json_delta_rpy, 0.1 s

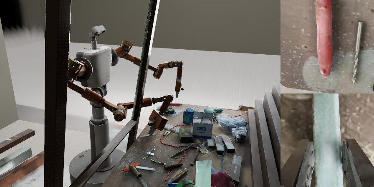R 480 -216 27, -36 -30 -88, -64 77 0, 15. L 528 389 99, -6 -1 -100, 18 -98 0, 59. Camera 934 -1678 875, -32 88 -34, 94 34 0

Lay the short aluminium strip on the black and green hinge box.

{"right": {"position": {"x": 3.1, "y": 0.6, "z": 9.9}, "rotation": {"roll": 0.0, "pitch": 0.2, "yaw": 6.9}, "grip": 0.00}, "left": {"grip": 0.72}}
